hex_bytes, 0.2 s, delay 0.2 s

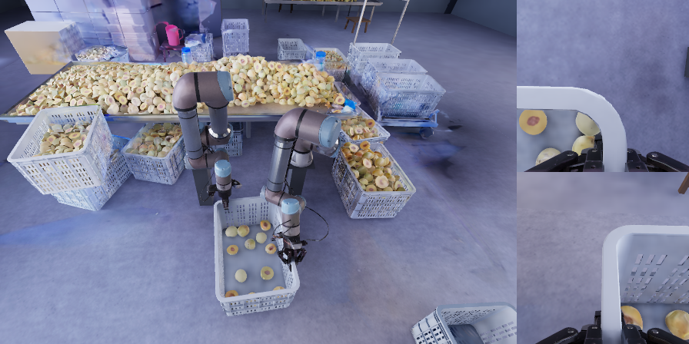R 189 1092 508, 9 84 -53, -99 1 -15, 16. L -148 1101 860, 0 100 1, -14 -1 99, 15. Camera 1380, 2 69 72, 100 -3 0

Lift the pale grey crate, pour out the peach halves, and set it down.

8057FD7E7800800800FEF7F78047E6800800800FF0
